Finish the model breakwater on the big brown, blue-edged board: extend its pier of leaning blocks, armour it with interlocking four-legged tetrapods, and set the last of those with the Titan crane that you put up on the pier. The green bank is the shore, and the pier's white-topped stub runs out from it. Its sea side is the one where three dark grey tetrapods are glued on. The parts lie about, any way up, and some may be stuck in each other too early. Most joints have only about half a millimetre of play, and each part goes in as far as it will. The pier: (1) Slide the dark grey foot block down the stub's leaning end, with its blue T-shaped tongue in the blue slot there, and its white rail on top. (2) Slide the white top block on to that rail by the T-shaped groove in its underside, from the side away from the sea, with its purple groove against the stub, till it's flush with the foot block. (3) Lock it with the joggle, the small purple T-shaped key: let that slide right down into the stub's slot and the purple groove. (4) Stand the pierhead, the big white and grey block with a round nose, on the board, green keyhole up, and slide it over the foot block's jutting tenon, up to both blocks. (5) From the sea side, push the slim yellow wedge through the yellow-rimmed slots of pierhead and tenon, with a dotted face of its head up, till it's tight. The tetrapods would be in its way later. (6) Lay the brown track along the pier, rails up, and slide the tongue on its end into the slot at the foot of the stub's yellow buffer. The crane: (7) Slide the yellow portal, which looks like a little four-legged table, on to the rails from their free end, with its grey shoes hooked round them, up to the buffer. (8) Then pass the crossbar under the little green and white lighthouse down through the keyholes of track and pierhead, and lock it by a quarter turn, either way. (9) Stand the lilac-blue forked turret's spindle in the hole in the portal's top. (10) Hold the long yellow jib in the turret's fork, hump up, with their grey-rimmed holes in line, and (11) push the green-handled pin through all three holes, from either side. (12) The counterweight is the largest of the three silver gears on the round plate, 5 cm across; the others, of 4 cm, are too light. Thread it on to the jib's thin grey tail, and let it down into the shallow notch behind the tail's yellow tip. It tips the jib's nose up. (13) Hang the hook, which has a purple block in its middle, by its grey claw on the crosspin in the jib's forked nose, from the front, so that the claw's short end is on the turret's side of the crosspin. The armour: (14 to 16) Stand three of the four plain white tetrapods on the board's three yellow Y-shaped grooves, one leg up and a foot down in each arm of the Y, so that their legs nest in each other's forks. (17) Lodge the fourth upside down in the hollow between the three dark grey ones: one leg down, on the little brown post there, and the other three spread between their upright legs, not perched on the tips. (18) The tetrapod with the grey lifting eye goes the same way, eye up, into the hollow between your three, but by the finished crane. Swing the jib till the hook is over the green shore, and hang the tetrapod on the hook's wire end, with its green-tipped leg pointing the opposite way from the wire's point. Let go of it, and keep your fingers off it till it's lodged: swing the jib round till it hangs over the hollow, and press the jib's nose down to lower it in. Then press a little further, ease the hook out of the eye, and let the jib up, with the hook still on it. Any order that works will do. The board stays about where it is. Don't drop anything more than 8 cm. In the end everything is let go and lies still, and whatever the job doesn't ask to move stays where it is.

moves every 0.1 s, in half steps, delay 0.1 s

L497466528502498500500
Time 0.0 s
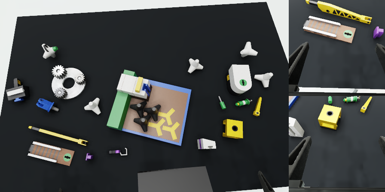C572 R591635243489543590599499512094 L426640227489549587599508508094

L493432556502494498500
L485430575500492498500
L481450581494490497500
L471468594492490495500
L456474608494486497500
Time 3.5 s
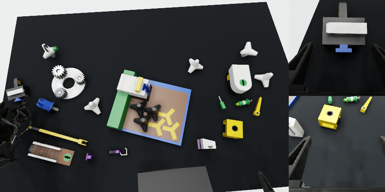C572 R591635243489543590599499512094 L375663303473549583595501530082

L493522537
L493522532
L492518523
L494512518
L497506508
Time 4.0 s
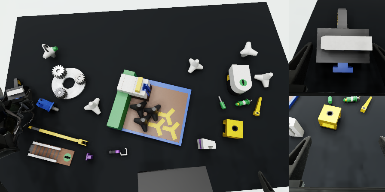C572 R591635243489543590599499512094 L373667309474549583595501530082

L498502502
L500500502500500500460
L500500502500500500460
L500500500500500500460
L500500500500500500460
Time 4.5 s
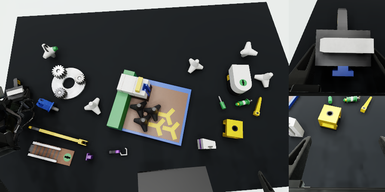C572 R591635243489543590599499512094 L373667309474550583595501530064

L500500500500500500460
L500500500500500500460
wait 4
R489480515486502519500 L502470500
R477460530473504538500 L506438501
R465438551461506553494 L553436511496518502490
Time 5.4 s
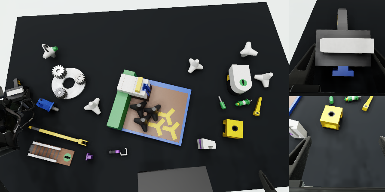C572 R589631245486547587599514509094 L374666308474554580595500531064

R454432562454508562494 L598436529498538504490
R454442562457508552489 L632446530498548502490
R459456559462506541492 L639454521496548502490
R436458581443516551480 L638452508498548502490
R404448604426520568484 L637450500500550500490
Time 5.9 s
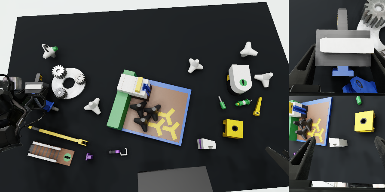C572 R578615259465563569577562483074 L403658311503560580600502494064

R390466607425520557480 L633446490502550500490
R393492599426522544487 L632446480502550498490
R382512580429518534483 L633442474504550498490
R381524572429520528488 L631444470506550499490
R371536553430520522483 L633448474508552497490
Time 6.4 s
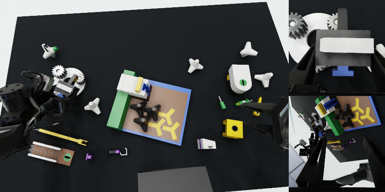C572 R549609281443576533533558426042 L439648304541561568586500449064

R366546542428520516488 L634454480510552495490
R373550523437516508493 L636458482510550495490
R386554514445514503500 L636462480510548495490
R412548500458510500500 L635458474513548493490
R430540496468508499500 L632458466513550491490
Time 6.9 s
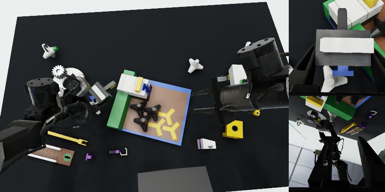C572 R526617285440580508516521404032 L468641299566556551560502420064

R454528494478504498500 L627458455513550491490
R470518497488502499500 L623456451513548491490
R484510499494500499500 L607456449513542491490
R492504497 L593456452511538491490
R496502498 L568464460509528491490
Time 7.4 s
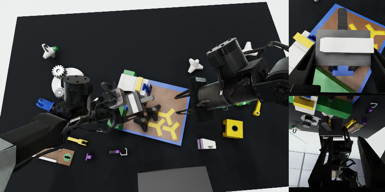C572 R519620284441580501514511402032 L496633287584548526526507404064

L553468469509522493490
L532478479507516495490
L521480488507510495490
L510486495504504496490
L506490499
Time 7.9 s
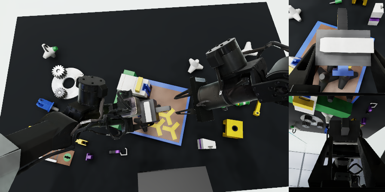C572 R519620284441580501514511402032 L504630281588545517515510402064

L502492502
L502492502
L502492502
L500492502
L500492504
L500492504
L500492502
L500492502
L500492504
L500492504
L500490504
L500492502
L500492502
L500492502
L500492502
L500492502
L500492502
L500494502
L500494502
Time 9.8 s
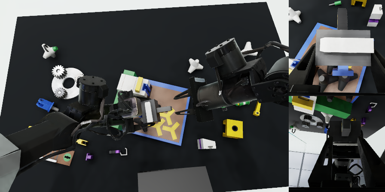C572 R519620284440580501514511402032 L504629281588544518515510402064

L500496502
L500496502
L500496502
L500496502
R488516497 L500496502
R476532494498496502500 L500496502
R475540492
R476540496
R482530496
R488524497
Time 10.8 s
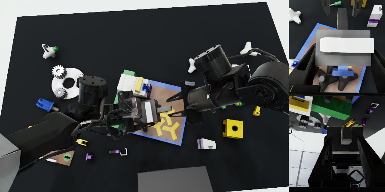C572 R513627283439579499516510402032 L504629281588544518515510402064

R494514497
R498508498
R500504500498502498468
R502504500498502498468
R502504500500500498483
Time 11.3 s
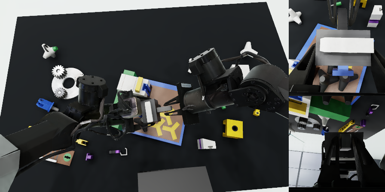C572 R513628283439580498516510402014 L504629281588544518515510402064

R502502500500500498487
R502502500500500498487
R502504500500500500487
R502504500
R502504500
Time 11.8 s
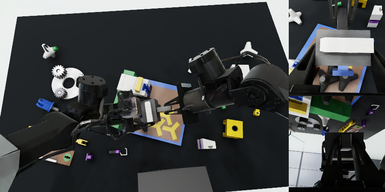C572 R513628283439580498516510402014 L504629282588544518515511402064

hold
R502502498
R502502498
R504504500
R504504500
R502502498
R502502498
R502504500
R502502500
hold
hold
hold
R502504500
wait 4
L500500500500500500514
L500500500500500500513
L500500500500500500510
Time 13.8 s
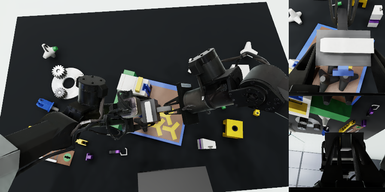C572 R513629283440580498516509402014 L504628282588543518515512402075

R500496504 L498504498
R500494504 L498506498
R500494502 L500506498
R500494502 L500506498
R500494502 L498506498
R500494502 L477494492
R500494502 L455484488
R500494502 L445478491
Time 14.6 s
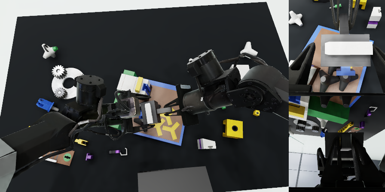C572 R513630283441580497516509402014 L501626281589542518514511402075

R500496502 L447478491
R500496502 L466490493
L486500497
L496506496
L498510496
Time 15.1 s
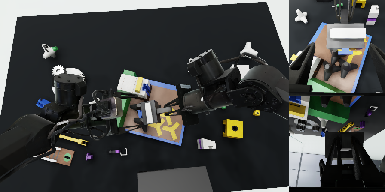C572 R513629283440580497516509402014 L494622280589542519515513402075

L498510496
L498510496
L498510496
L498510496
L498510498
L498508498
L498504500
L498504500
L498504500
L498504500
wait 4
R498512526498514502490 L483506511499492494500
R497524552494526503490 L466510523499484486500
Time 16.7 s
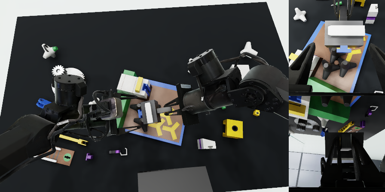C572 R512628284439579499513509401014 L493623280589541519516511402075

R499540574491536505490 L439512527500476480500
R499554582490540505490 L426512523500474478500
R503556575490536503490 L423510513502476480500
R506552565490530503490 L429508504504480480500
R503550538494518501490 L444508495506484482500
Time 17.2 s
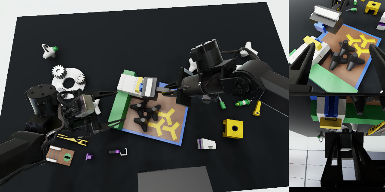C572 R513637303436576514481501402014 L478625285590523536535505407075

R500548520498508500490 L457510492505486484500
R500542502 L469506489503490486500
R498534496 L475510486501492490500
R498520496 L483506486503496492500
R500512496 L487502487503496494500
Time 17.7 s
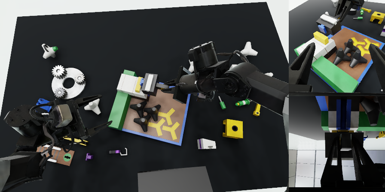C572 R513644306437576516477501403014 L470626282589511544543504410075

R500508496 L493502493
R500508498 L494500495500498498500
R500508498
R500508496
R500508496
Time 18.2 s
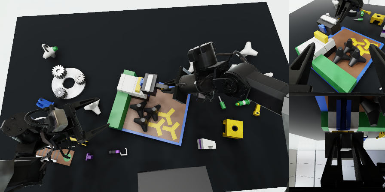C572 R513644306436576516477501403014 L469626281589510545545504411075

R500508496
R500508498
R500508498
R500508496
R500508496
R500508496
R500508498
R502508498
R500508496
R500508496
R500508496
R500508496
R500508496
R502508496
R502510496
R500508498
R500506498
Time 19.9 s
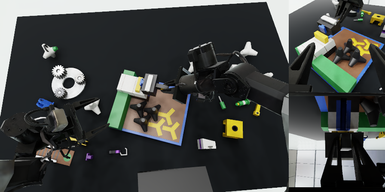C572 R513644306437576516477501403014 L469626281589510545545504411075

R500508496
R500508496
R500508498
R500506498
R500508496
R502512496
R504516496
R504520496496500500490
R504522496
R504520496
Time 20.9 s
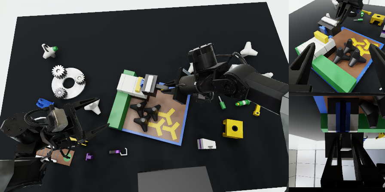C572 R513645306436575516477501403014 L469626281589510545545504411075

R504520496
R502514496
R502510498
R500510496
R500510496
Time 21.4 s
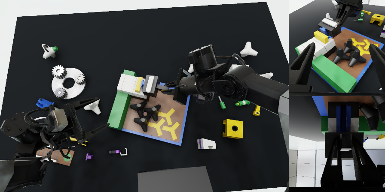C572 R514647305436575515477500403014 L469626281589510545545504411075

R500510496
R500510496
R500508496
R500508496
R500510496
R502510496
R502510496
R500508496
R500508498
R500508498
R500508496
R500508496
R500508496
R502508496
R502508498
R500508498
R500508496
R500508496
R500508496
R502508496
R502508498
R502508498
R502510498496500498490
R502512498
R502514498
R500512500
R500512498
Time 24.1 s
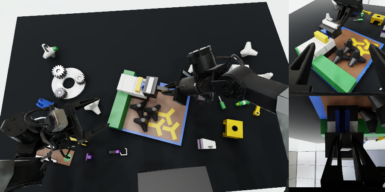C572 R514648306437576515476499403014 L469626281589510545545504411075

R500514498
R500514496
R502516496
R502516496
R505518494496500496490
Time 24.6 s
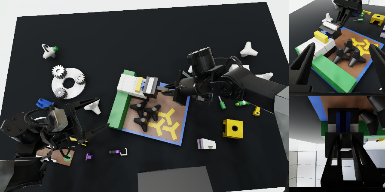C572 R514650305437576515476499403014 L469626281589510545545504411075

R507518493495500493490
R507518493495500493490
R507518493495500493490
R507520491493500493490
R507518489495500493490
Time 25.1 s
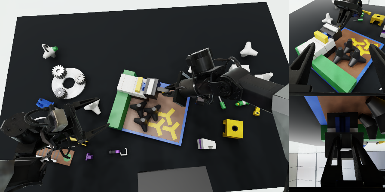C572 R514651305438577514476498403014 L469626281589510545545504411075

R509522489495500493490
R509526489494500495490
R509528489494498495490
R511528489494500495490
R513530489494500495490
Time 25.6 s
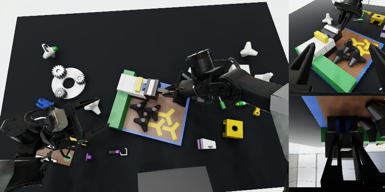C572 R515653305438577514476498403014 L469626281589510545545504411075

R511530489494500495490
R511530489495500493490
R513532489495498493490
R513532489495498493490
R513534489495500493490
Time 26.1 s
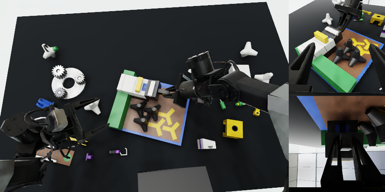C572 R516656305438577514476498403014 L469626281589510545545504411075

R513536487495500493490
R513534487494500495490
R513532487494500495490
R513534489495500493490
R513532489495500493490
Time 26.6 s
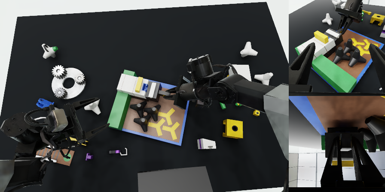C572 R516659305438577514476498403014 L469626281589510545545504411075

R513532487495500493490
R513534487494500495490
R513530487494498495490
R513530487493498493490
R513530487493500493490
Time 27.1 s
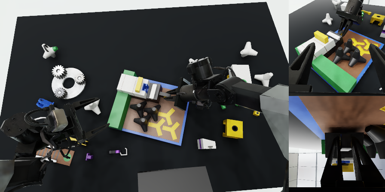C572 R517662304438577514476499403014 L469626281589510545545504411075

R513528487495500493490
R513530487495500493490
R513532487494500495490
R513530487492500495490
R515530487493500493490
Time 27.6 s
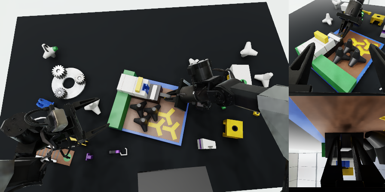C572 R518664304437577515476499403014 L469626281589510545545504411075

R515536487493500493490
R515536487493500493490
R517540486493500493490
R520546484493500491490
R520546484491500491490
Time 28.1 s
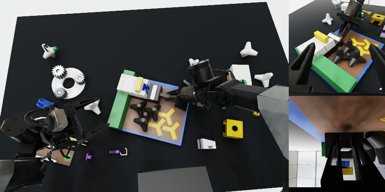C572 R518664304436575515476499403014 L469626281589510545545504411075

R500500500500500500490
hold
R502504498
R502508496
R502508496498500498514 L527500516498502500500
R500508498498500500511 L551502533494504499500
R500508496498500500508 L589500540492508499500
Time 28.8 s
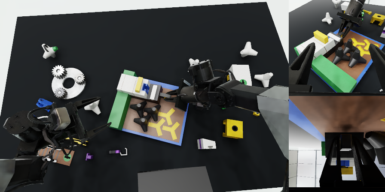C572 R517664304436575515476499403023 L473626284589511544544501410075

R502508496 L609500542490508499500
R523486492 L626508533476502498500
R543464488500498498500 L630522528464494499500
R567442512530486505500 L634536510452484500496
R577432533557474511500 L631548500444476501500
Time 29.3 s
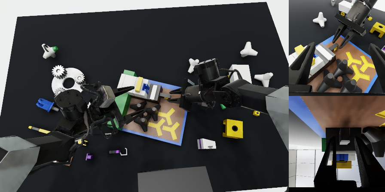C572 R523658305433572517483507402024 L500631293585523547551479417074

R585432536570472508500 L629548477444472501495
R584434526574472505500 L624546465447468503500
R579434513574474501500 L620538443453466504500
R578436503575476497500 L615532430459466504500
R571436490577476491500 L605520409468466503500
